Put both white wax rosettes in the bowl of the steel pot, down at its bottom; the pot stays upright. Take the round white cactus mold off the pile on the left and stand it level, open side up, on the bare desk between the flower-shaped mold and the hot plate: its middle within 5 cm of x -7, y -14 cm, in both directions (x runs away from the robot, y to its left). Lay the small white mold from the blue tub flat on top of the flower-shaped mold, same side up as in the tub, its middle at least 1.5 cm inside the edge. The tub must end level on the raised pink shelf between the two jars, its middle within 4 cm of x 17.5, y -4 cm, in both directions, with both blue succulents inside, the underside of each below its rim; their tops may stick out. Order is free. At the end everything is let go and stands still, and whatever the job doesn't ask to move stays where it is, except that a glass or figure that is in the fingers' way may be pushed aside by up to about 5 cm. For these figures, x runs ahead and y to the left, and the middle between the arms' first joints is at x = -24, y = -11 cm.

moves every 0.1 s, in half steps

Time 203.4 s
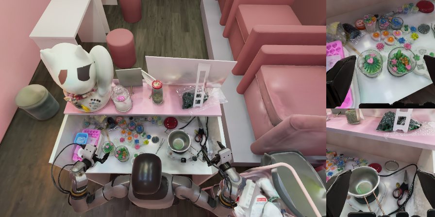C560 R557699318464527589593502537082e566717253 L423723319533557575592499460082e411722256

L479504496500494500500
L458508492501488502500
L423516486502476503500
L405522485504470505500
L391530484501456504500
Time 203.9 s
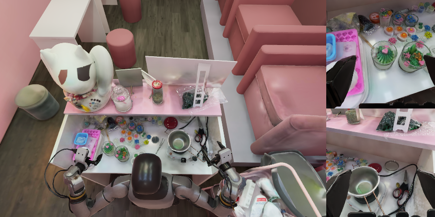C560 R557699318464527589593502537082e566717253 L410727316522556579597498475082e414724251

L388534483499448506500
L398538486496442505500
L410538489498442504500
L441542503512448503500
L467546516525452506500e535590513
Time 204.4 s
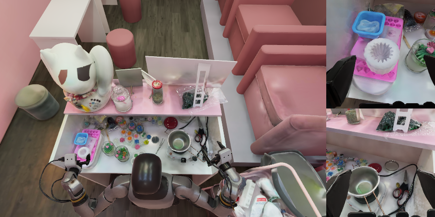C560 R557699318464527589593502537082e566717253 L391736315486552585598497518082e417732251

L496538524525464509500e542584515
L515524526519478508500
L515506519511490507500
L510500510504498505500
L506498505
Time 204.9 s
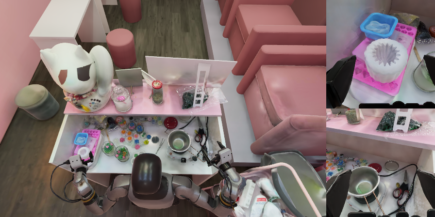C560 R557699318464527589593502537082e566717253 L391741318472542586594496533082e423744254

L506498505
L505496504
L504496502
L504494502
L504494502
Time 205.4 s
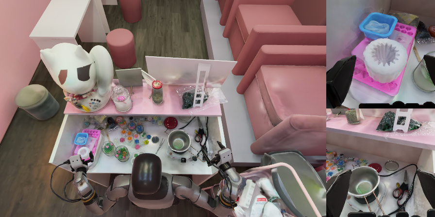C560 R557699318464527589593502537082e566717253 L391741318472542586595496532082e424745254

L504496502
L504496502
L504496502
L504496502
L504496502
L498512514499502506500
L491530525499504506500
L485536527
L483534524
L489524521
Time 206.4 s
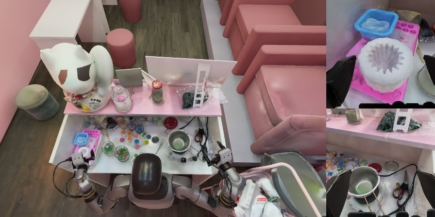C560 R557699318464527589593502537082e566717253 L390746323473541587595498530082e424746254

L489518519
L493510511500498503460
L494504505500498503460
L497500502501500502460
L500500503500500500460
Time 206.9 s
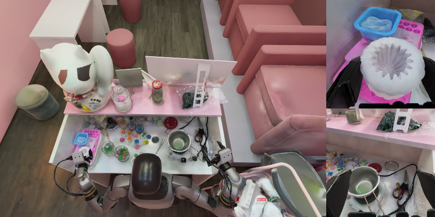C560 R557699318464527589593502537082e566717253 L389748325472541587595499531060e424746255

L498500501500500500460
L500500500498500501460
L503488500
L507474499
L517460499
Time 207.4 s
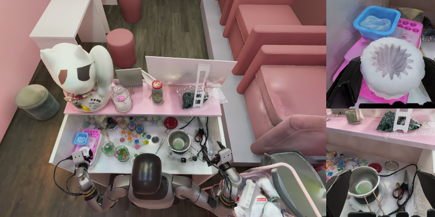C560 R557699318464527589593502537082e566717253 L390747325473543586595499531060e423746256

L524446502
L518462501
L509482498
L502494499
L500492500
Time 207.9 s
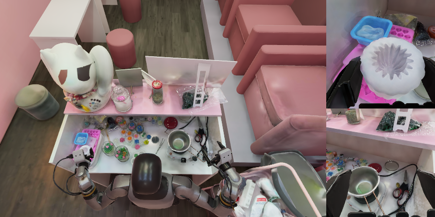C560 R557699318464527589593502537082e566717253 L393742325473543586595499530060e421745259

L498492501
L498492501
L500492503
L500492503
L500492503
L500492503
L500492503
L500492503
L500492503
L500494500
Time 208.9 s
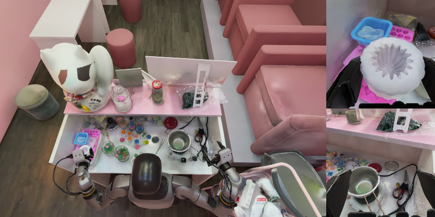C560 R557699318464527589593502537082e566717253 L393741325473542586595499530060e421745259

L500496500
hold
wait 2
L526500510501512502490
L552500521501524502490
L598504538502548499490
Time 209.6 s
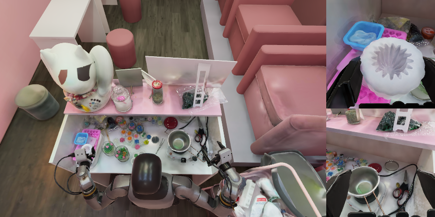C560 R557699318464527589593502537082e566717253 L398740327480541589598500522060e421745259

L628508547499564498490
L643506551499572498490
L643504551499574498490e475478517
L632502546500574497490e471472525
L623502541499574496490
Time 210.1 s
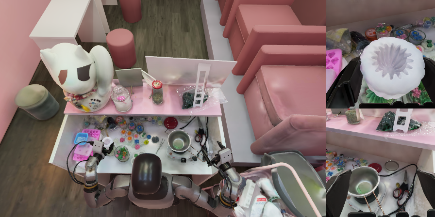C560 R557699318464527589593502537082e566717253 L426741337529541586595500468060e417741263

L612504537499572496490
L607506533498572497490
L611516522496566498490
L618522515496562498490
L631534502496552498490
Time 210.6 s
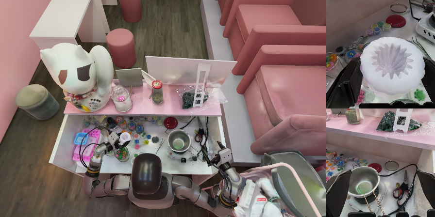C560 R557699318464527589593502537082e566717253 L452741343569540560566499425060e413737276

L638542494497542500490
L641554476497538500490
L641556463498538501490
L631562444498530501490
L621562431501524502490
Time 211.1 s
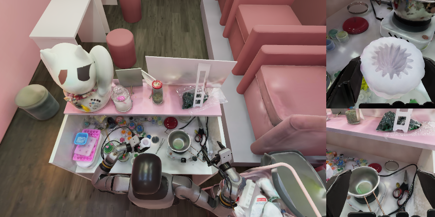C560 R557699318464527589593502537082e566717253 L481753336583541538543496410060e418744285

L606566412501518502490
L596566402504516502490
L581560409504514499490
L572554424506512498490
L551544458506508498490
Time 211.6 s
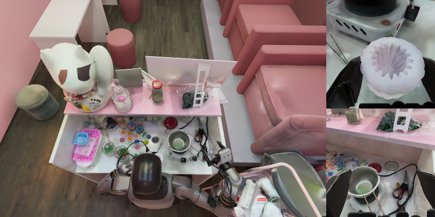C560 R557699318464527589593502537082e566717253 L498768318585543530535496406060e424752278

L534540481506506498490
L518530494504504499490
L514522495
L512508496502504496517
L511504494500502497517
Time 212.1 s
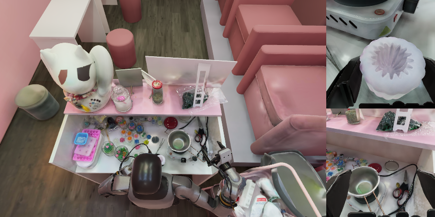C560 R557699318464527589593502537082e566717253 L500774317586542530534498406068e426753277

L508504491499502498513
L509496493
L508496494
L508496494
L508496494
